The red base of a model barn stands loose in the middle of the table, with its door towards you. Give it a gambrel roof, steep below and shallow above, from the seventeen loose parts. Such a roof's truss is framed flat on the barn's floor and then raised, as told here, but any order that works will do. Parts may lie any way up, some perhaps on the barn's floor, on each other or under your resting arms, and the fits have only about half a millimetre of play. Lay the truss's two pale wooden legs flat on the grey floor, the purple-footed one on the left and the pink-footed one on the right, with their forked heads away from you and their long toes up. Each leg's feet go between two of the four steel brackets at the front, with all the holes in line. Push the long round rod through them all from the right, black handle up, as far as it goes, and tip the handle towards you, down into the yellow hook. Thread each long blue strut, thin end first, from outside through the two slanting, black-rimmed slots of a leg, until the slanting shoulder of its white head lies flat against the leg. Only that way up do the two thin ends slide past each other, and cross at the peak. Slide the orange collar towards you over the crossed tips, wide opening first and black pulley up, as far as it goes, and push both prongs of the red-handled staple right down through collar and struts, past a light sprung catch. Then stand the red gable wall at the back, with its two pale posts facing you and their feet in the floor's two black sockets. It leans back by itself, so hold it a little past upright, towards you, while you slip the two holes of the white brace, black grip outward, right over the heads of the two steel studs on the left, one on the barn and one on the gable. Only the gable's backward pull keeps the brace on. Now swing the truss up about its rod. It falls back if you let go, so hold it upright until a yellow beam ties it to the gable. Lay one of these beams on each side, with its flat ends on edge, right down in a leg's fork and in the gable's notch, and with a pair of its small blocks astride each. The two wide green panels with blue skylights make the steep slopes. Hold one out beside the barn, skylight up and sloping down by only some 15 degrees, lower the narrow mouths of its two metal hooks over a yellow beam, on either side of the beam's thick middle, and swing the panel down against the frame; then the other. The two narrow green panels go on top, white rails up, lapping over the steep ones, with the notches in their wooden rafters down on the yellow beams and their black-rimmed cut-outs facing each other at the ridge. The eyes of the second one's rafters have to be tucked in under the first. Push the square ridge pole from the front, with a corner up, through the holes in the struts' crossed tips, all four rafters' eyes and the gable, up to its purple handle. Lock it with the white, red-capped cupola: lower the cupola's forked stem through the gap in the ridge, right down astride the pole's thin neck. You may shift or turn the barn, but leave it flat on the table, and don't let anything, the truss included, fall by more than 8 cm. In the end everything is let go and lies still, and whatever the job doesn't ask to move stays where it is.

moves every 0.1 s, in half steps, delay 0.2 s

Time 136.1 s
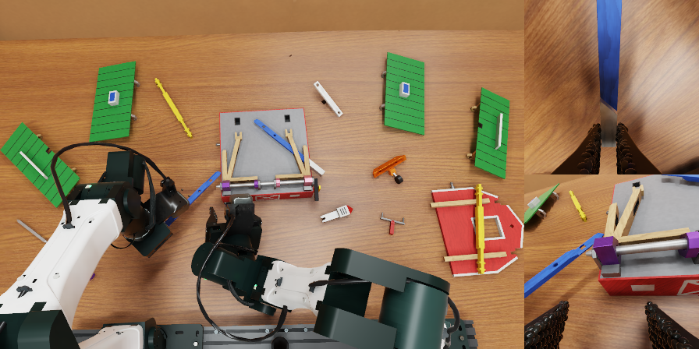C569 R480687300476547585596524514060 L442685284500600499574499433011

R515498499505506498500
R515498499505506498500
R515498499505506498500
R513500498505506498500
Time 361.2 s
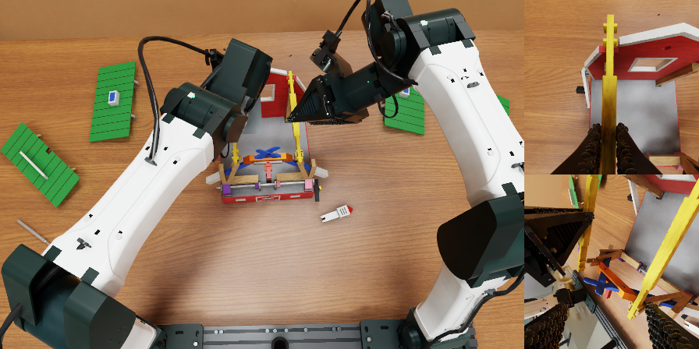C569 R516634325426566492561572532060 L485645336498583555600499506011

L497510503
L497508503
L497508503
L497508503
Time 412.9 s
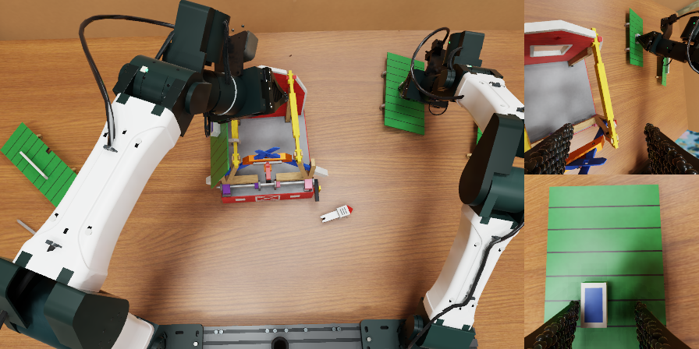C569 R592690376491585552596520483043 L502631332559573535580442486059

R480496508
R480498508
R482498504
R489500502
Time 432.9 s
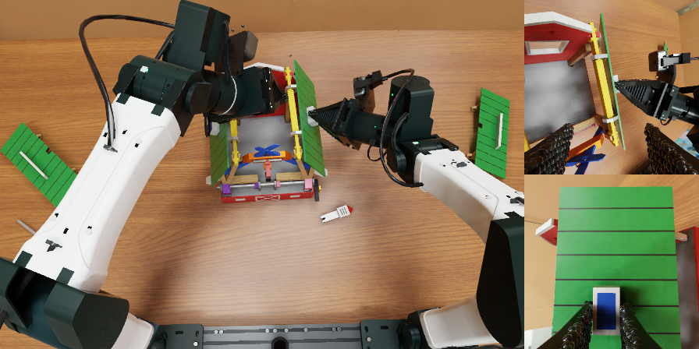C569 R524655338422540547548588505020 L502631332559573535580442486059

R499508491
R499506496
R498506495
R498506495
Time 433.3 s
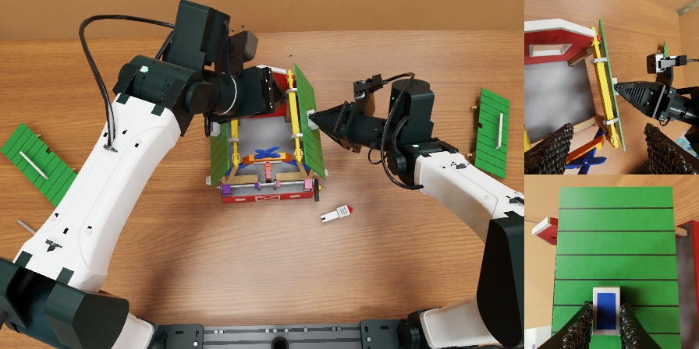C569 R524656337421540546547588504020 L502631332559573535580442486059

R499504497
R499504497
R499504497
R499504497
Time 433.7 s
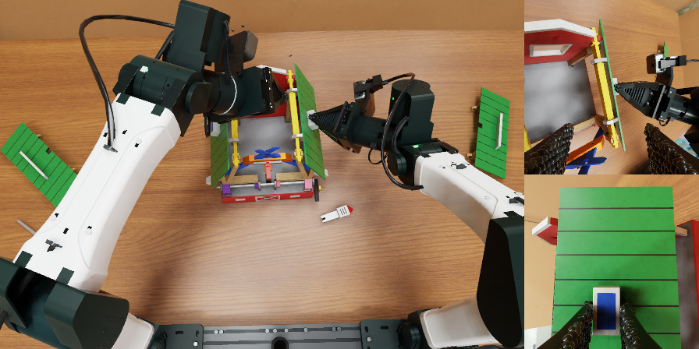C569 R525656337421540546546589504020 L502631332559573535580442486059

R499504497
R499504497
R499504497
R499504497
R499504497
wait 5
R502502501501500498515
R502502501501500498515
R501498503500502500510
R498490506
R498490506
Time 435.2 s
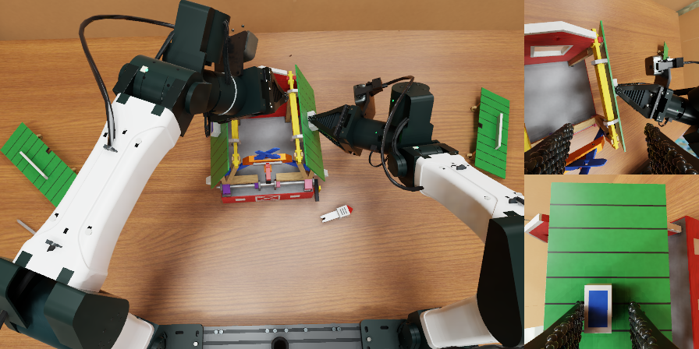C569 R525658336421541546548588503033 L502631332559573535580442486059

R498490506
R515480495504498501500 L475508517502494505460
R529468485506496502500 L451516531506488508460
R523468483508494503500 L454514528506490508482
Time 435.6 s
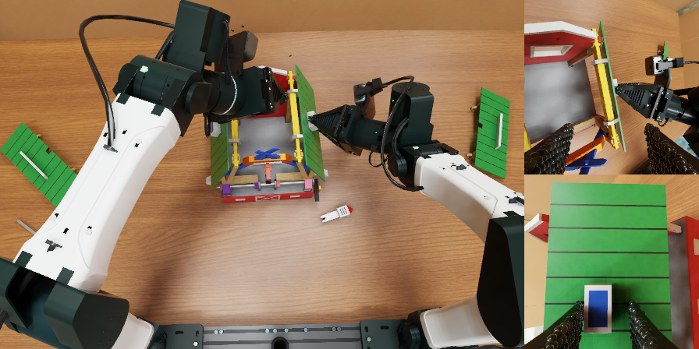C569 R525658336421541546548588503033 L502631332559573535580442486038

R532462486511498498500 L441526534504486512500
R536462483512500496500 L434534536503486516500
R543458481513500494500 L419542544504482518500
R532462488515500495500 L437540533503488516500
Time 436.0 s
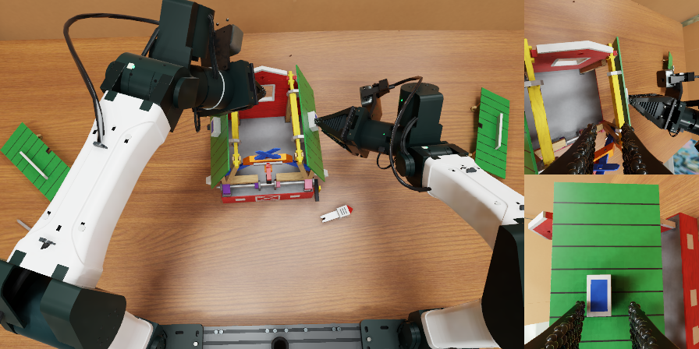C569 R529656334421543545548587502033 L495631337554574541583444491020

R510462489519496488500 L437544529500488517500
R492462487519494481500 L432546531500486517500
R487456489522496474500 L417550537502482520500
R488456498525496477500 L434546525500486517500
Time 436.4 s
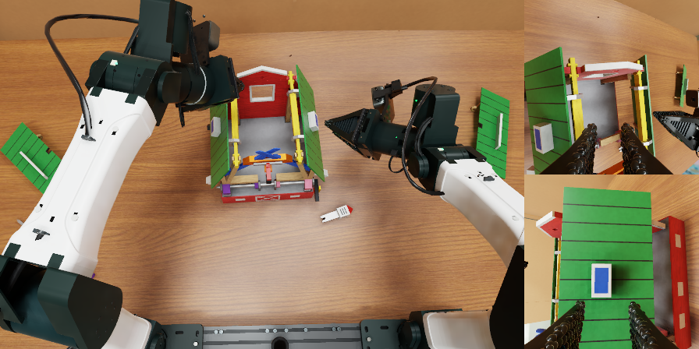C569 R533654331423546545553585503033 L485634342547575546586449497020

R484446503529496476500 L433546521498488516500
R480442502529494476500 L427546521498486516500
R473438497531492473500 L412552526498482518500
R483440505528494480500 L432546518497488516500
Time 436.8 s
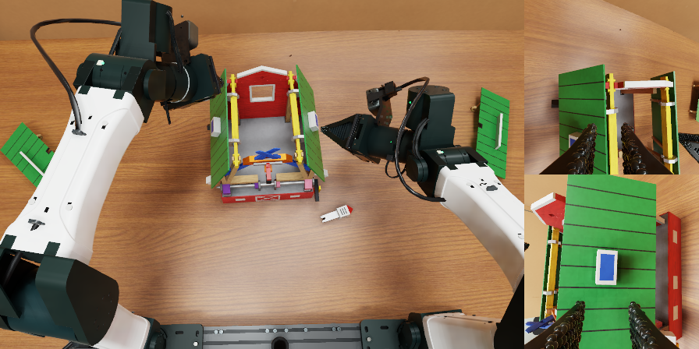C569 R530653328427552545562578510033 L475638346538577551589454503020

R485442501528494480527 L431548514497488516500
R483444494527494478527 L425548514496486518500
R476438485528490474513 L410552515495482520500
R484438497528494480500 L430546511497488516500
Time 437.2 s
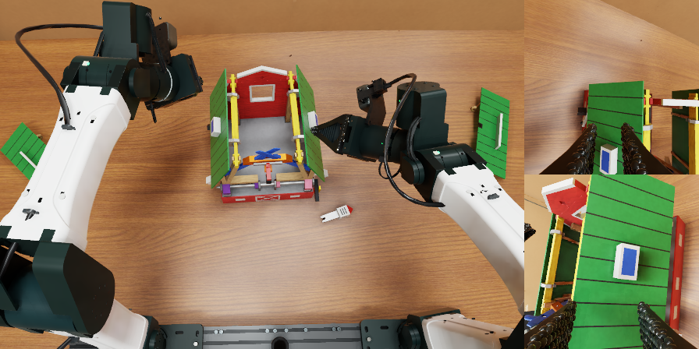C569 R526650325431557545569570518060 L464643349530579553590458511020

R487438495527494482500 L430546507496488518500
R486444486524494481500 L425548503494486517500
R478440477524490479500 L409552504493484519500
R484440490524494485500 L427546502495486515500
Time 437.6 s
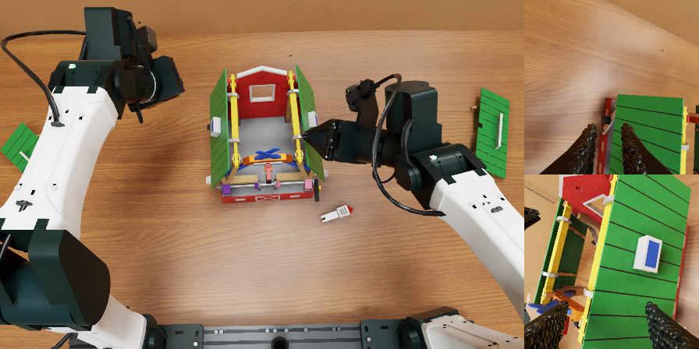C569 R523647322435561545575561525060 L454647352522581555591463518020

R487444495522494491500 L429546498494488517500
R488452492517494493500 L424546494492486516500
R483452483515492493500 L409550493491484518500
R486450491516494497500 L426546493492486516500
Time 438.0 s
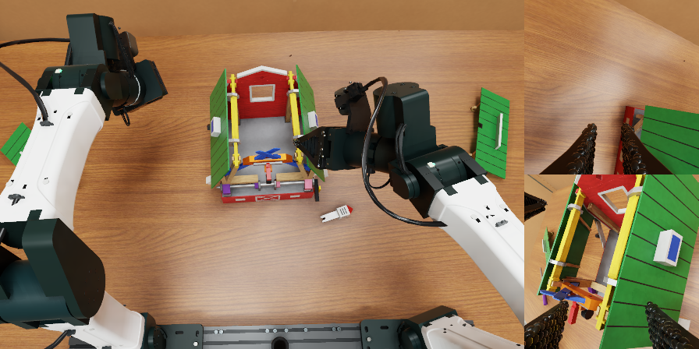C569 R520644318437564544578554532060 L443651352513582555591468526020

R492452499517498500500 L427546489492488516500
R498458506515500501500 L424546486492486516500
R498460506513500500500 L409550483490484518500
R496460505512500502500 L429544484490486516500
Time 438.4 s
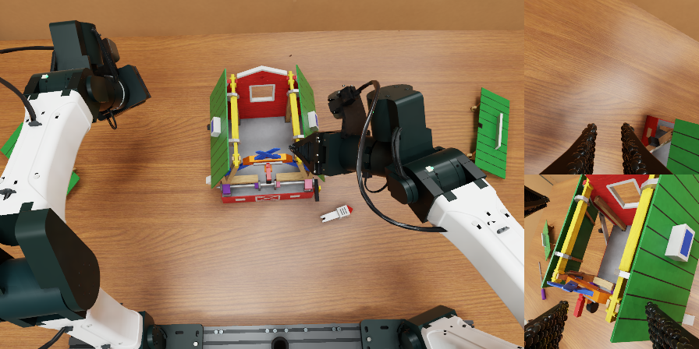C569 R518643316437564544578553535060 L432655352504584555590474534020

R497460503512500502500 L430544482490488516500
R497466503510500501500 L425546478490486516500
R499478502506500500500 L408550472488484517500
R499492502 L428544475488486515500
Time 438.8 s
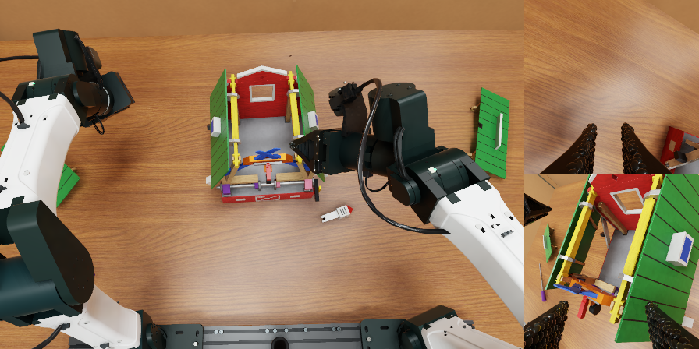C569 R518639317437562546577552537060 L421659350495585553589479542020

L432544472488488515500
L428544468488486515500
L414550461486484516500
L431544467486486514500
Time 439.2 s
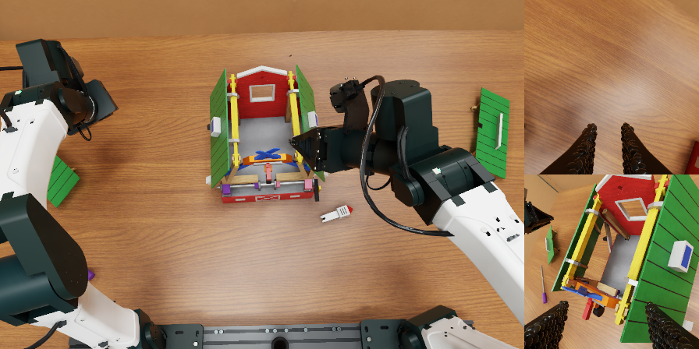C569 R518637317437562547578551537060 L410663348487586550586485549020

L434542464486488514500
L431542461488486515500
L417546452486484516500
L436542458485486514500
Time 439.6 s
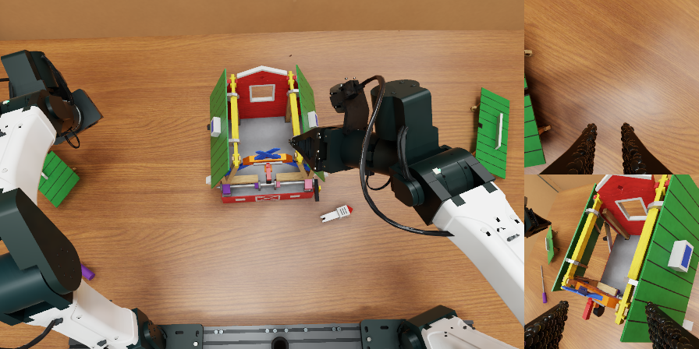C569 R518637317437562547578551537060 L398668343477586546581491557020

L438542455485486514500
L434540453485486514500
L421544442485482514500
L439540451485486512500
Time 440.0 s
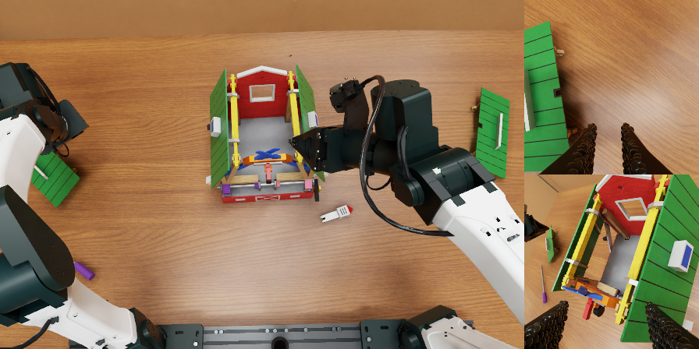C569 R518637317437562547578551537060 L390671339471586541578497563020

L447538452486488510500
L450536455486490510500
L449536452486488510500
L453536454486490510500
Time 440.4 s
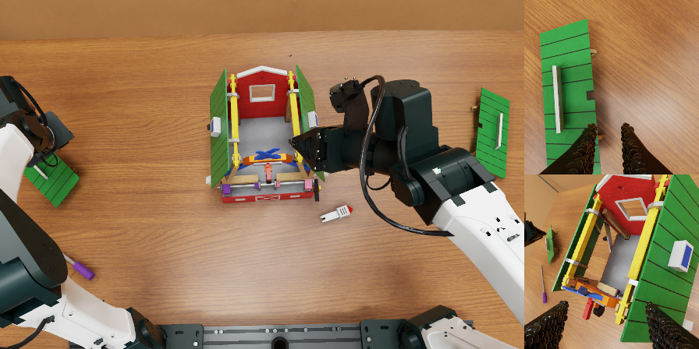C569 R518637317437562547578551537060 L381674333464586536573501569020

L463532460487492508500
L470528464487494506500
L473526467490494505500
L476524471490494505500
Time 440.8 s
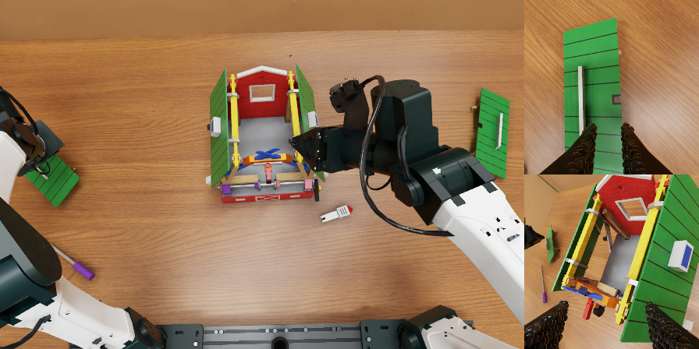C569 R518637317437562547578551537060 L375677329460586532569505572020

L479526469490494505500
L480526472490494503500
L479526469490494503500
L482524473490496503500
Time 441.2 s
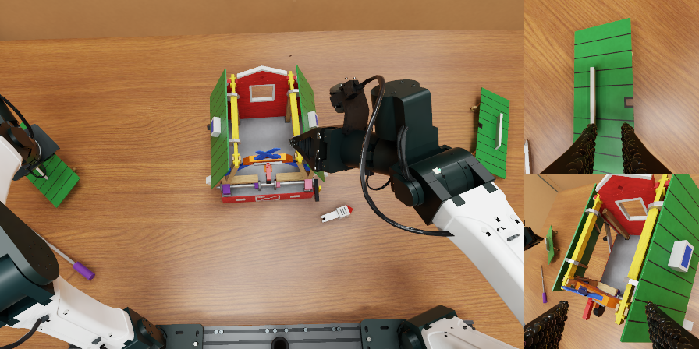C569 R518637317437562547578551537060 L373678327459586530567506574020

L487522476490498503500
L490520480490498503500
L492520480490498503500
L491520482492498504500
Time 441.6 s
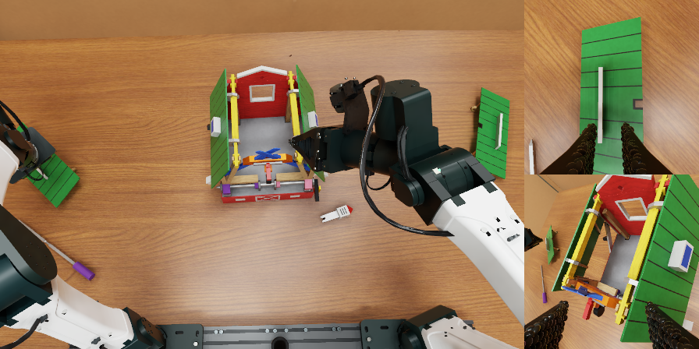C569 R518637317437562547578551537060 L371678326458586529566507575020

L493520483492498504500
L495518483493500502500
L497510490
L497502497
hold
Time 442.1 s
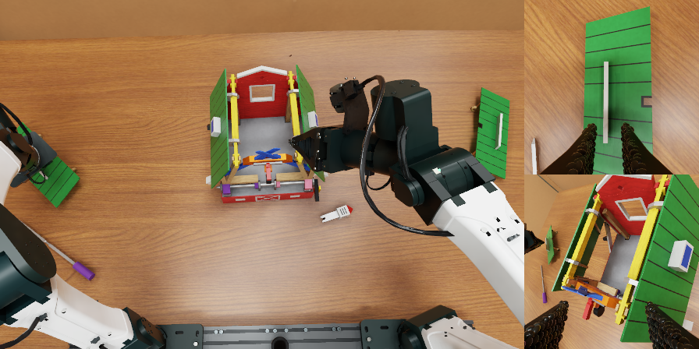C569 R518637317437562547578551537060 L371681324457587526566510575020

hold
hold
L494512504
L488524509
L490524505
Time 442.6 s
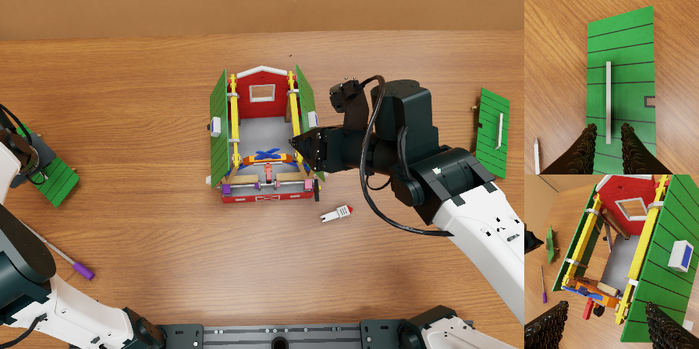C569 R518637317437562547578551537060 L370681324457586527566510575020

L490520505
L488510511
L487510512
L490506511
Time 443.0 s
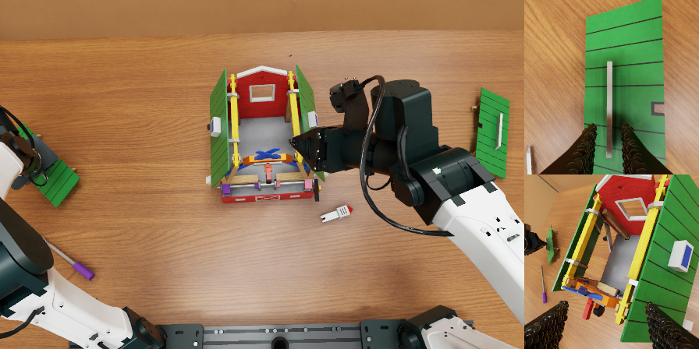C569 R518637317437562547578551537060 L369686324457587525566511575020

L488500515
L488498517506500500500
L487500519506500500500
L486500521506500500500
